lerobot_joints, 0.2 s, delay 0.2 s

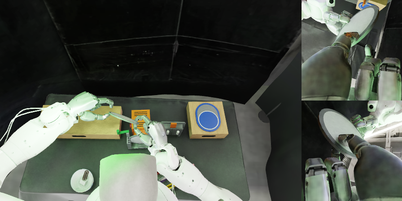R joints 27 -39 38 119 -112 -37 -19, 420 23 328, 46 88 -13, -83 38 -40, 3, tips -41 -88 192, -41 -98 191, -26 -78 97, -6 -80 91, 13 -86 80. L joints 123 -72 -34 108 -67 -8 20, 448 132 376, 9 -72 -69, 88 -27 39, 26, tips -45 79 194, -44 112 194, -25 78 97, -4 81 92, 15 85 82. Camera 48 -43 1220, 48 0 -88, 4 -100 2
{"right_j1.pos": 27.2, "right_j2.pos": -39.3, "right_j3.pos": 38.5, "right_j4.pos": 118.7, "right_j5.pos": -111.9, "right_j6.pos": -36.5, "right_j7.pos": -18.7, "right_grip.pos": 4, "right_thumb_x.pos": -41.1, "right_thumb_y.pos": -88.3, "right_thumb_z.pos": 192.2, "right_index_x.pos": -40.6, "right_index_y.pos": -98.3, "right_index_z.pos": 191.4, "right_middle_x.pos": -25.6, "right_middle_y.pos": -77.5, "right_middle_z.pos": 96.6, "right_ring_x.pos": -5.6, "right_ring_y.pos": -80.4, "right_ring_z.pos": 90.5, "right_little_x.pos": 12.9, "right_little_y.pos": -86.5, "right_little_z.pos": 80.4, "left_j1.pos": 123.3, "left_j2.pos": -71.6, "left_j3.pos": -34.5, "left_j4.pos": 108.4, "left_j5.pos": -67.5, "left_j6.pos": -8.3, "left_j7.pos": 19.9, "left_grip.pos": 27, "left_thumb_x.pos": -45.3, "left_thumb_y.pos": 78.9, "left_thumb_z.pos": 194.3, "left_index_x.pos": -44.0, "left_index_y.pos": 112.2, "left_index_z.pos": 194.2, "left_middle_x.pos": -24.7, "left_middle_y.pos": 78.4, "left_middle_z.pos": 97.3, "left_ring_x.pos": -3.8, "left_ring_y.pos": 80.6, "left_ring_z.pos": 92.5, "left_little_x.pos": 14.8, "left_little_y.pos": 85.5, "left_little_z.pos": 81.8}

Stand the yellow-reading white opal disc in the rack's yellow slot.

{"right_j1.pos": 27.2, "right_j2.pos": -39.3, "right_j3.pos": 38.5, "right_j4.pos": 118.7, "right_j5.pos": -111.9, "right_j6.pos": -36.5, "right_j7.pos": -18.7, "right_grip.pos": 0, "right_thumb_x.pos": -41.2, "right_thumb_y.pos": -88.1, "right_thumb_z.pos": 192.3, "right_index_x.pos": -40.6, "right_index_y.pos": -98.3, "right_index_z.pos": 191.4, "right_middle_x.pos": -25.6, "right_middle_y.pos": -77.5, "right_middle_z.pos": 96.6, "right_ring_x.pos": -5.6, "right_ring_y.pos": -80.4, "right_ring_z.pos": 90.5, "right_little_x.pos": 12.9, "right_little_y.pos": -86.5, "right_little_z.pos": 80.4, "left_j1.pos": 123.6, "left_j2.pos": -72.2, "left_j3.pos": -34.4, "left_j4.pos": 107.9, "left_j5.pos": -67.4, "left_j6.pos": -7.5, "left_j7.pos": 20.8, "left_grip.pos": 29, "left_thumb_x.pos": -45.3, "left_thumb_y.pos": 78.9, "left_thumb_z.pos": 194.3, "left_index_x.pos": -44.0, "left_index_y.pos": 112.1, "left_index_z.pos": 194.2, "left_middle_x.pos": -24.7, "left_middle_y.pos": 78.4, "left_middle_z.pos": 97.3, "left_ring_x.pos": -3.8, "left_ring_y.pos": 80.6, "left_ring_z.pos": 92.5, "left_little_x.pos": 14.8, "left_little_y.pos": 85.5, "left_little_z.pos": 81.8}
